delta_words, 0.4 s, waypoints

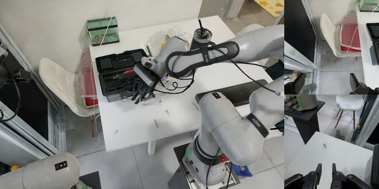R -32 786 495, -56 72 -42, -62 -2 79, 25. L -453 535 409, -13 86 49, 96 0 27, 89. Camera 934, 0 83 56, 100 0 0

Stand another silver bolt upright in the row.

R left 85 down 68 near 64 tipnear 1 ccw 20 tipright 1 close 1
